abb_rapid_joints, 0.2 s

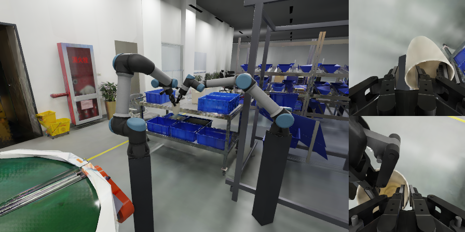R joints -133 -41 50 -126 -82 -16, 501 175 269, 20 42 -88, 91 -42 0, 8. L joints -225 -77 101 -123 -113 -112, 438 212 279, -17 -38 -91, 91 -42 0, 30. Camera -1053 665 646, 91 -27 -30, -29 -96 0
T_ROB_R: MoveAbsJ [-133.3,-40.7,50.1,-126.1,-81.7,-16.4], vmax, fine, tool0;
T_ROB_R: g_MoveTo 8.2;
T_ROB_L: MoveAbsJ [-225.3,-77.4,101.4,-123.0,-113.1,-112.3], vmax, fine, tool0;
T_ROB_L: g_MoveTo 29.7;

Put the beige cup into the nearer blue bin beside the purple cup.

T_ROB_R: g_MoveTo 0.0;
T_ROB_L: MoveAbsJ [-224.8,-78.4,100.0,-120.5,-113.2,-111.7], vmax, fine, tool0;
T_ROB_L: g_MoveTo 30.1;
